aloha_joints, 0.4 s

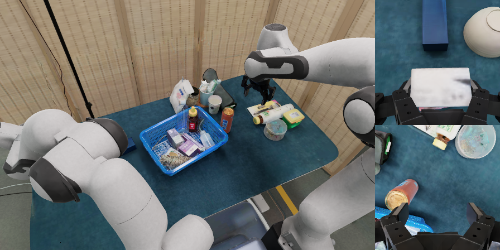R joints 12 -5 -14 -129 -1 124 13, 506 -266 267, 0 0 -100, -86 -51 0, 75. L joints 28 37 9 -96 -37 113 90, 565 518 103, 9 -52 -85, -98 -19 1, 59. Camera -138 252 1035, 60 -20 -77, -32 -95 0
[0.484, 0.646, 0.150, -1.670, -0.643, 1.965, 1.563, 0.69, 0.206, -0.088, -0.238, -2.257, -0.021, 2.173, 0.230, 0.88]

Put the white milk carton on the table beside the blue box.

[0.487, 0.673, 0.146, -1.659, -0.647, 1.983, 1.575, 0.41, 0.206, -0.088, -0.238, -2.257, -0.021, 2.173, 0.230, 0.88]
